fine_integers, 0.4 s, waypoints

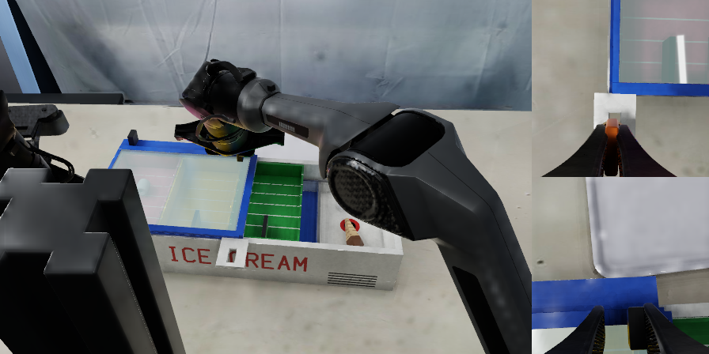R 454 20 111, 57 -5 -82, -8 -100 1, 25. L 266 237 145, 30 -3 -95, -7 -100 1, 8. Camera -157 -48 592, 75 2 -66, 3 -100 0
45397,1972,11117,29647,-1055,9242,2510,26593,23652,14469,30861,-1135,4701,780

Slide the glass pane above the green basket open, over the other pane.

45172,2237,11304,29799,-1083,9234,2420,26628,23663,14186,30943,-1091,4700,0
